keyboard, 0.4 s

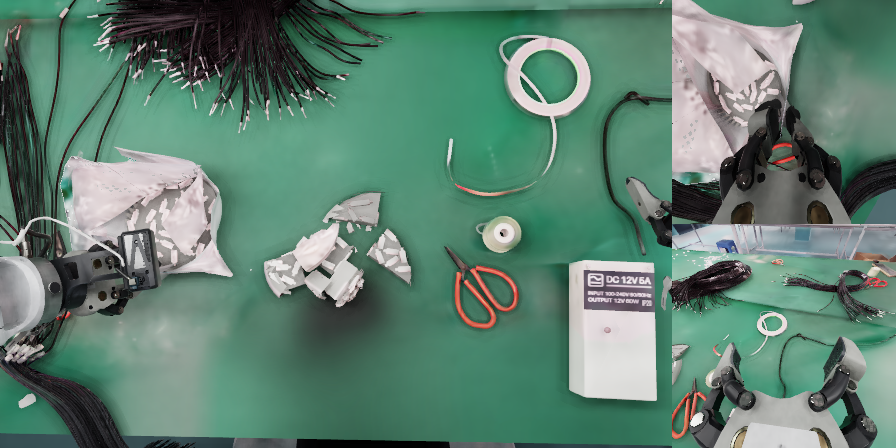R 348 699 156, -24 25 94, 97 0 25, 120. L -297 826 41, 48 86 17, 17 10 -98, 6. Camera 874, -5 99 13, 100 5 0

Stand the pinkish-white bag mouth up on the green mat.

L> f7 x6
